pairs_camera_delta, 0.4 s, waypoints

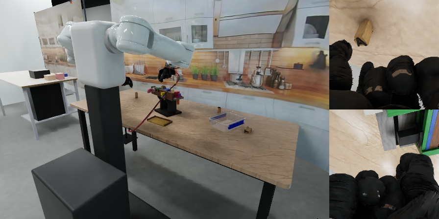R -38 -211 1368, -54 83 10, 3 13 -99, 0, tips 7 -142 186, -3 -153 183, 6 -121 124, 17 -127 123, 27 -118 106. L -298 -203 1654, 56 75 36, -27 -25 93, 34, tips -8 115 197, -13 161 201, 3 115 136, 20 117 137, 34 114 113. Camera 485, 0 -94 -34

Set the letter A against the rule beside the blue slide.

R: position x=+0 y=+0 z=+0 rotation rx=+0.0 ry=+0.0 rz=-0.1 thumb thumb_x=-1 thumb_y=+0 thumb_z=+0 index index_x=+0 index_y=-1 index_z=+1 middle middle_x=+0 middle_y=+0 middle_z=+0 ring ring_x=+0 ring_y=+0 ring_z=+0 | L: position x=+3 y=+7 z=+41 rotation rx=+4.3 ry=+4.2 rz=+7.5 grip=+3 thumb thumb_x=+0 thumb_y=+0 thumb_z=+0 index index_x=+0 index_y=+0 index_z=+0 middle middle_x=+0 middle_y=+0 middle_z=+0 little little_x=+0 little_y=+0 little_z=+0
